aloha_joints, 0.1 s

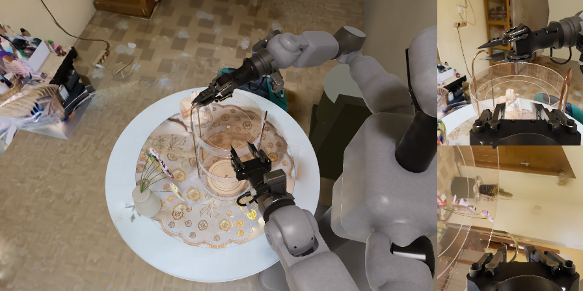R joints -13 24 0 122 -13 3 -34, 534 -79 448, 70 69 -16, 0 22 98, 27. L joints 82 23 -66 -137 -113 13 1, 393 -1 407, 50 -79 -37, -85 -53 0, 40. Camera 344 426 1140, 12 -49 -86, -97 -24 0
[1.433, 0.400, -1.150, -2.392, -1.970, 0.232, 0.026, 0.46, -0.229, 0.419, 0.006, 2.130, -0.227, 0.050, -0.594, 0.31]

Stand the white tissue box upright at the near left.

[1.433, 0.400, -1.150, -2.392, -1.970, 0.232, 0.026, 0.46, -0.231, 0.409, 0.012, 2.132, -0.217, 0.053, -0.592, 0.32]
